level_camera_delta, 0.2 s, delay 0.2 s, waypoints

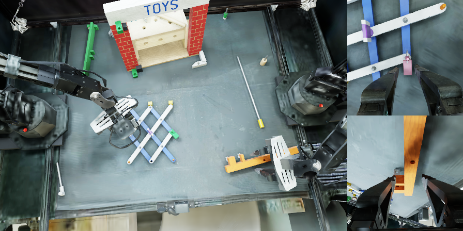R 253 777 104, -40 90 17, 26 29 -92, 43. L -173 790 221, 20 95 -25, -77 0 -64, 24. Camera 818, -1 95 32, 100 1 0

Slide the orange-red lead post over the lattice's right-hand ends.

R497508502499503500501 L500500500500500499501
